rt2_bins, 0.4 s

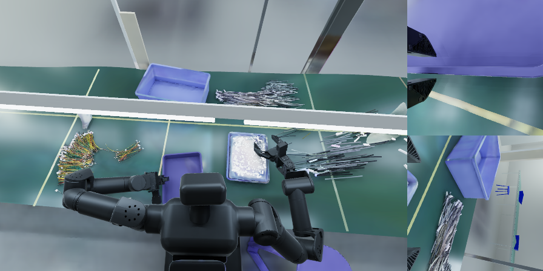R 490 -320 275, 86 41 -30, 44 -90 5, 108. L 293 255 41, 35 -7 -93, -15 98 -13, 33. Camera -110 -24 1345, 49 3 -87, 5 -100 -1

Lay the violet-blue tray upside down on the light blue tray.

0 128 128 128 128 128 128 0 128 128 121 128 128 128 180
